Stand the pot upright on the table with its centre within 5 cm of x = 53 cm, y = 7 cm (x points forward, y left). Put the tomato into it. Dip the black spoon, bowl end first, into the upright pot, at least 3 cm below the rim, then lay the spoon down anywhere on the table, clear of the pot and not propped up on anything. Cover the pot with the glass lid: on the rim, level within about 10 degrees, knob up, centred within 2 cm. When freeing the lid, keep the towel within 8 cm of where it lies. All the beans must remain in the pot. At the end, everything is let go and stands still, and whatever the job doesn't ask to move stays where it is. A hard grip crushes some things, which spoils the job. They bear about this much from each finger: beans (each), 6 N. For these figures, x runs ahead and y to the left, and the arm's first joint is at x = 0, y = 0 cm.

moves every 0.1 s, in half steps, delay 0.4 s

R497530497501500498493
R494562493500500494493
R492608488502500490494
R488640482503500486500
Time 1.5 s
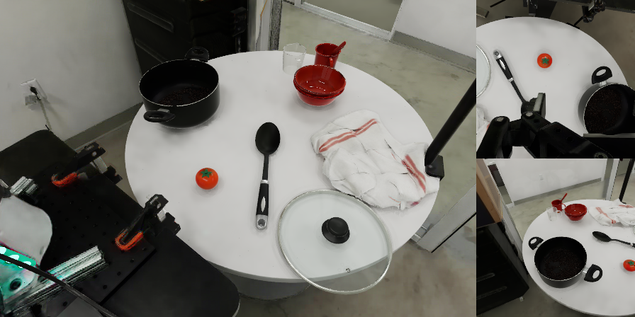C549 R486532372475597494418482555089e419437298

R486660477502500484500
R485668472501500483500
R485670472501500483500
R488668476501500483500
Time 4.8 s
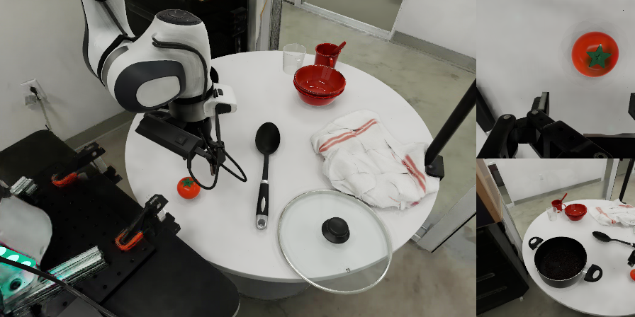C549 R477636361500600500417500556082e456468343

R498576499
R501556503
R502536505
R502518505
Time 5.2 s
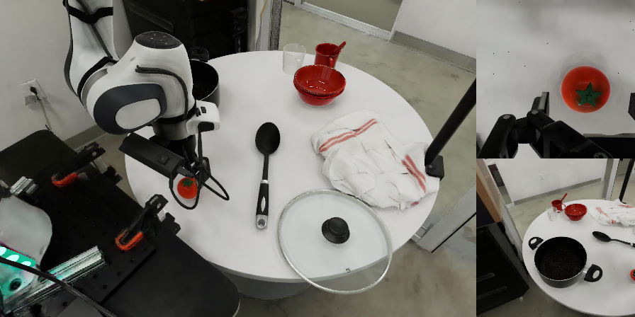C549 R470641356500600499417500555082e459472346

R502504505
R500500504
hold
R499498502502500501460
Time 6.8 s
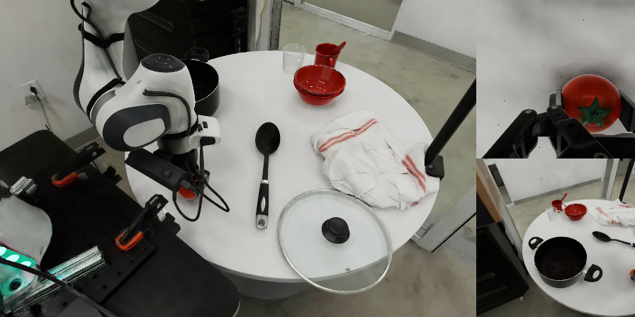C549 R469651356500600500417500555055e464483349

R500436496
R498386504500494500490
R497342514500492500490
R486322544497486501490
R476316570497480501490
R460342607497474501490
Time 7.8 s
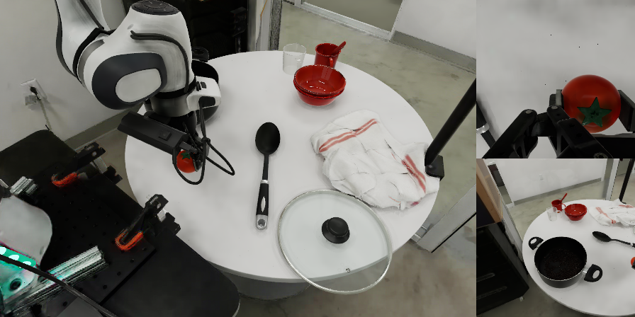C549 R471628363501600500413501550055e449461342

R468464666495472502490
R470478669495472502490
R470490674495474502490
R470530669495474502490
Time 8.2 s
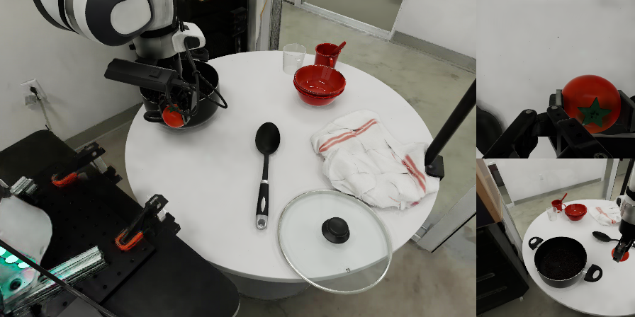C549 R463614385501600502407500537055e433452339

R467564664495474502490
R473616629495480502490
R479654599495484502490
R488672562495490502490
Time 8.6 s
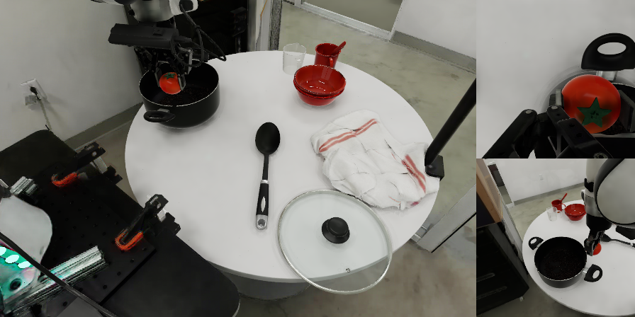C549 R459609406501600502403500525055e429453343

R495674543497494501490
R497644533
R496612531
R495564533
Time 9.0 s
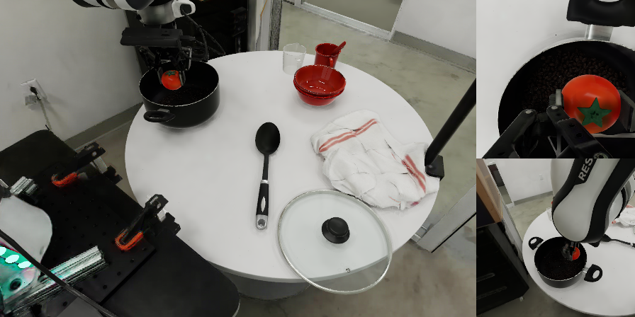C549 R454622425500600500401500514055e430467358

R493528532
R494506530
R491496527
R491496522
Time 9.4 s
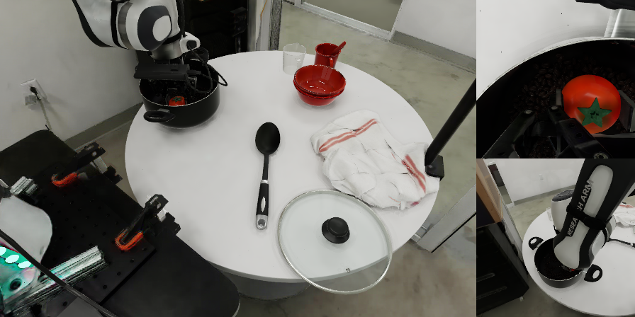C549 R455644426501600498401501513055e432484368

R489498517
R490498513
R493500506
hold
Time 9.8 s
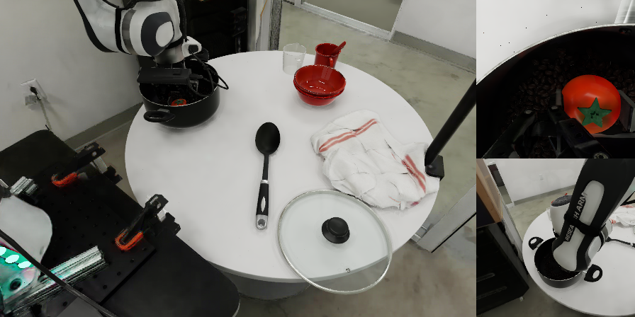C549 R455646428501600499401501513055e433487369

hold
hold
hold
hold
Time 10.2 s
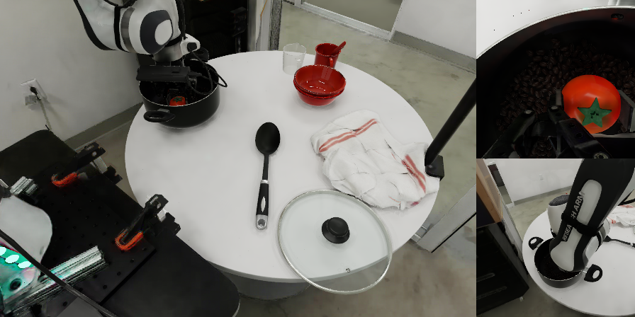C549 R454646431501600500401501512055e432487369

hold
hold
hold
hold
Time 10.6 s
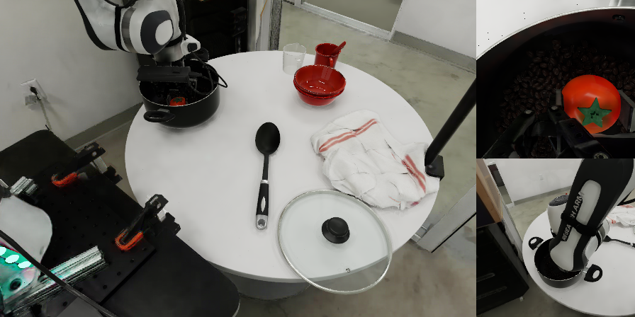C549 R454646430500600500401500512055e433488369

hold
hold
R500498500500500500518
R500498500500500500518
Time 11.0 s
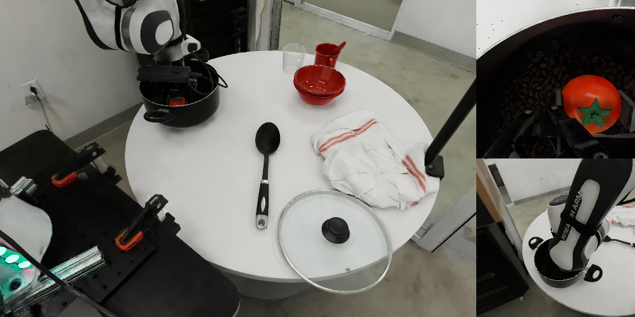C549 R454646430500600500401500512055e433488369

R500470500500500500518
R500444500500502500512
R501400498500504500500
R502362494500506500500
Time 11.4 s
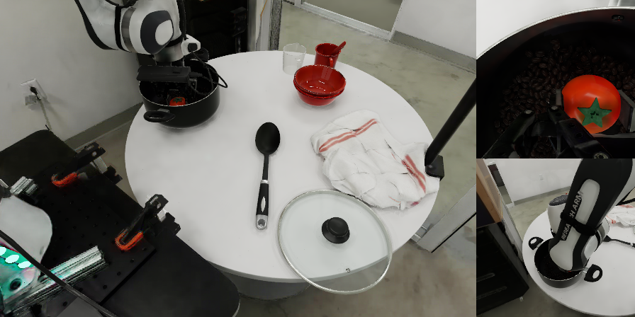C549 R454646430500600500401500512057e433487369

R517338481498514499476
R530328469498520499476
R570370455498538499478
R603416445498552499488
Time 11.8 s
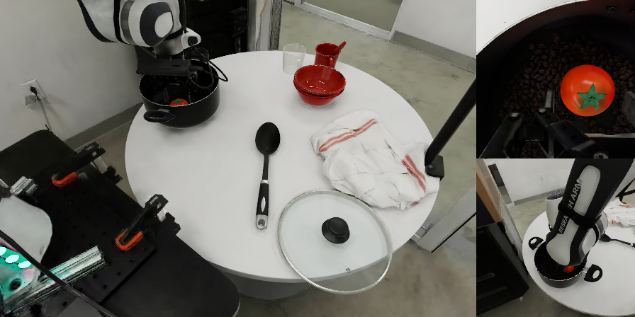C549 R454640433500600500401500513072e432483367

R622466440498558499500
R629500443496560498500
R593526458497546497500
R557540478499532497500
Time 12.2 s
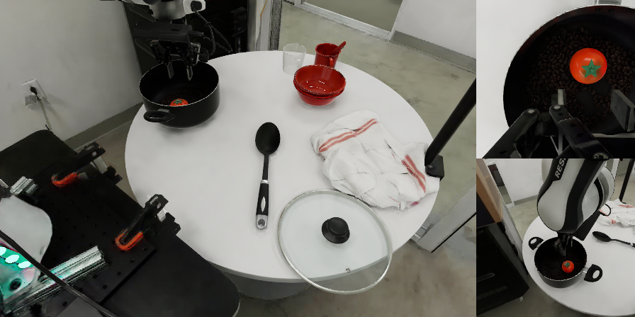C549 R461618433499600500403499523049e432470359

R523538496499520497500
R508528507500512496500
R506516511500510496500
R506508511502508494500
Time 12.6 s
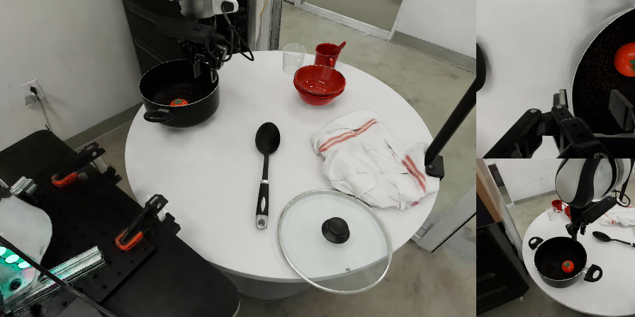C549 R479616424498600500411499546048e437468356

R505506509502506494500
R503506508502506496500
R504506506502504496500
R505504504
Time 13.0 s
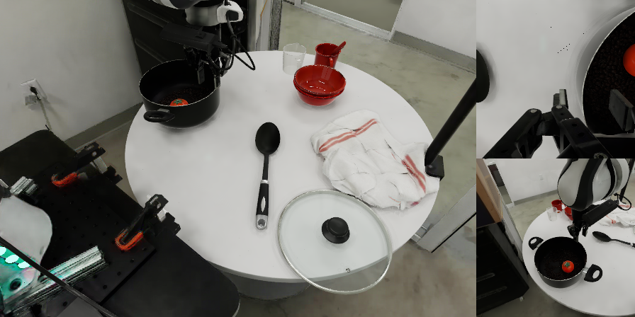C549 R480620424498600499413499550048e439471357

R504504502
R504502500
R505500498
R503498497
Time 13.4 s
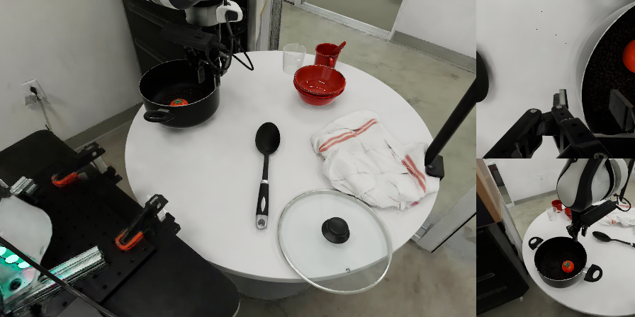C549 R480620424498600499414499552048e439471358

hold
hold
hold
hold
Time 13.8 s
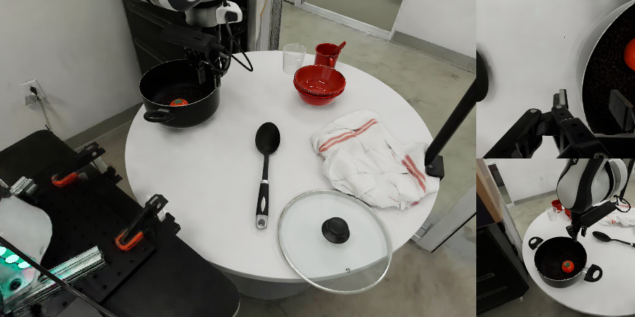C549 R481621425499600500415499552048e439471358

R501526498
R501552498
R501578498
R502594501
R500590504
R499578508
R500550511
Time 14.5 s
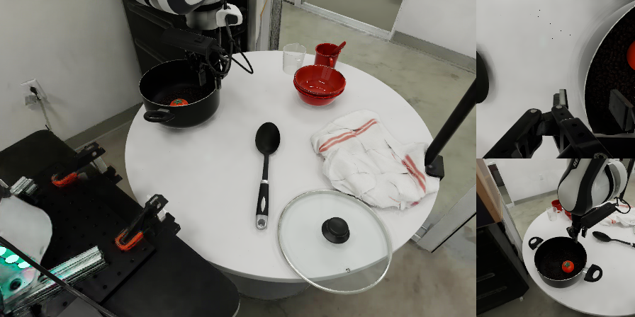C549 R481623424500600500415500552048e439473359

R499526513
R499510513
R498502510
R498500506503502503460
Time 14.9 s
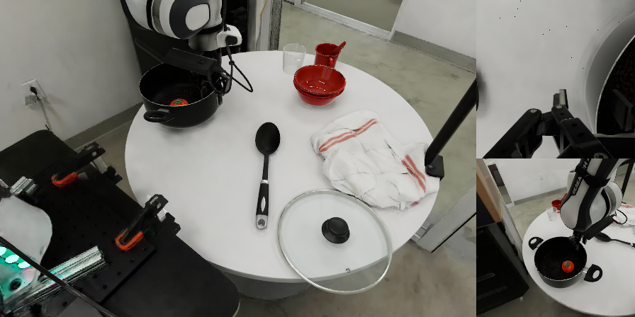C549 R481636423501600498414502551048e441481364

R497502501501502503460
R496502498499500502460
R496502498499500502464
R496502498500498500473
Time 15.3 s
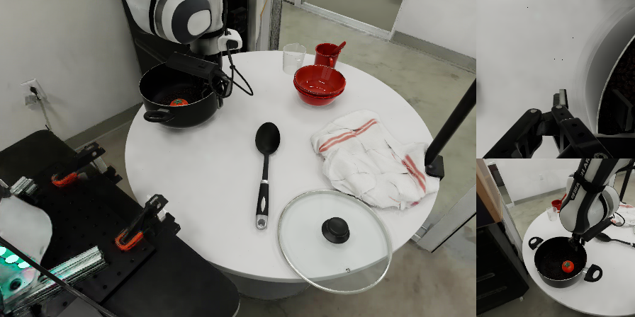C549 R481638424501600499414501552047e442484364

R499500497500498500483
R501500498500498500492
hold
hold
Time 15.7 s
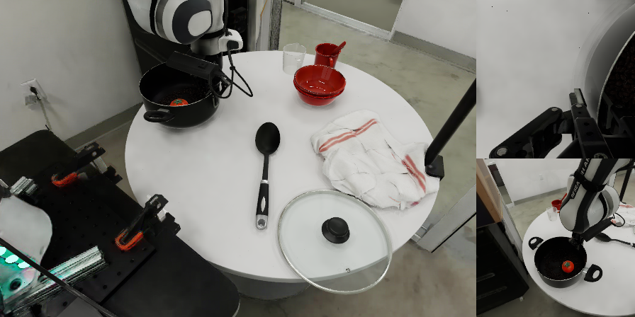C549 R481638425500600500415500553013e442484364

hold
hold
hold
hold
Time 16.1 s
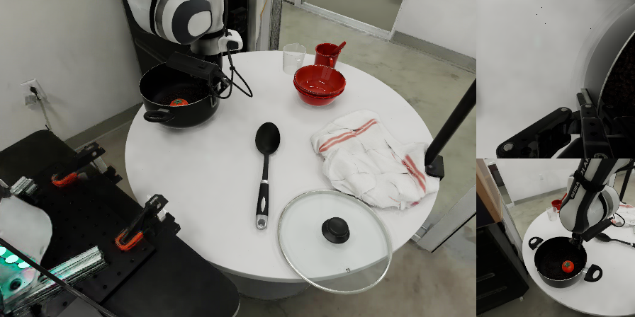C549 R481638425500600500415500553003e442484364

hold
R502478496
R502458496
R517444479
R530430463
R553432429
R570438403
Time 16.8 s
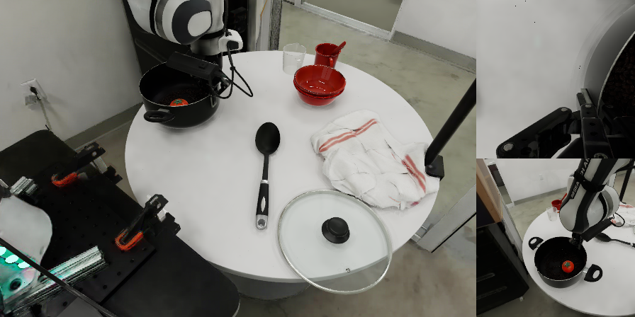C549 R481638425500600500415500552003e442483364

R579448386
R581454386
R567464406
R552472426
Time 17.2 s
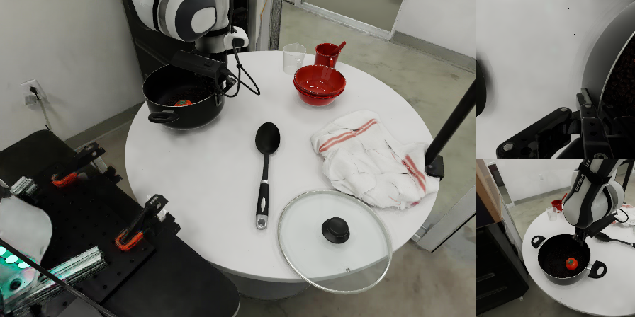C549 R485635422500600500414500551004e443481363

R528488458
R510502480
R497510497
R492518503
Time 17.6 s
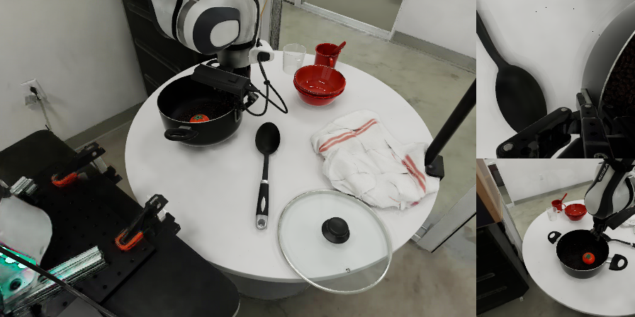C549 R500635403500600498415501552003e452478356

R492514503
R491508507
R493502508
R493500508
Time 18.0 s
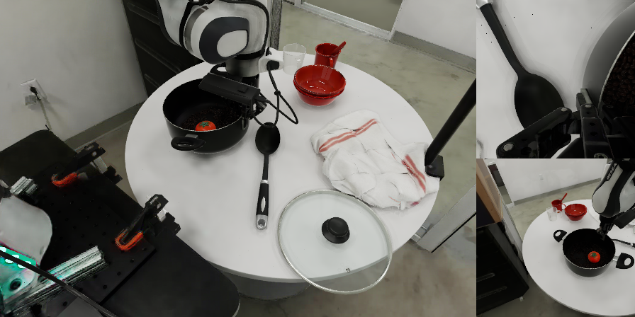C549 R504637398499600499414500552003e455479354

R493500508
R493500508
R493500508
R496500505
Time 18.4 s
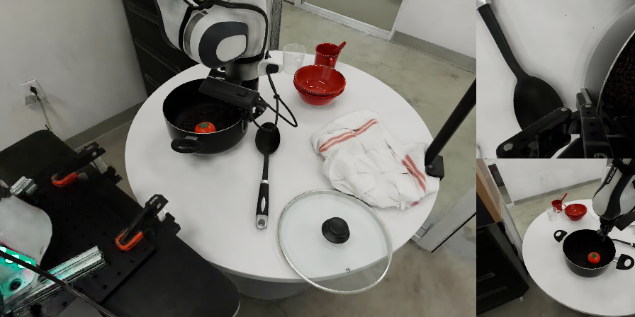C549 R504638397500600499414500552003e455480354

R497500503
hold
hold
hold
R498500499500502500537
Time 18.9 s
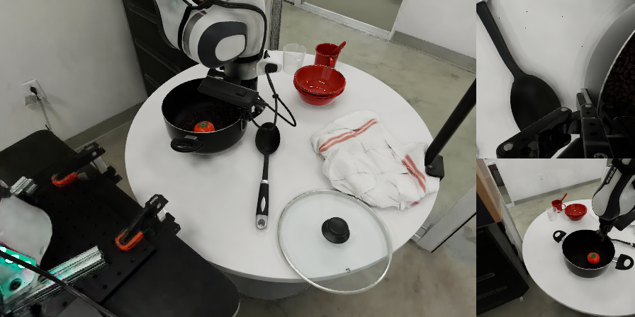C549 R503638398500600500414500551003e455480354

R498498499500502500537
R498466499500500500536
R501432498498500499532
R503378493498498499523
R501334487496496500515
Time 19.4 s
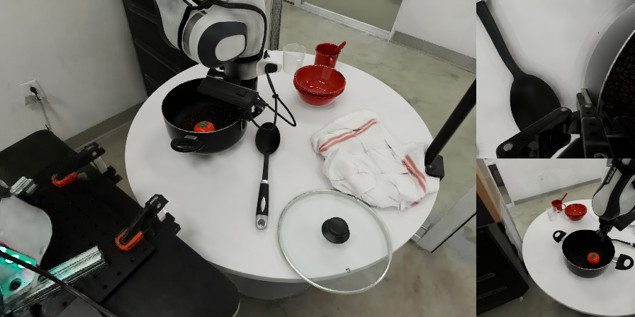C549 R503638399500600500414500551006e455480354

R506338444496486500518
R513360406493476501512
R518440361493468501510
R527510334492462503500
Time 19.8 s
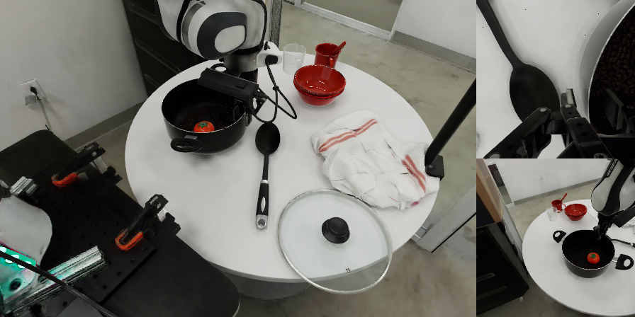C549 R503631401500600502414499551037e454475352

R533562324495460502500
R538586328497458501500
R538592343498458499500
R539592356498458499500
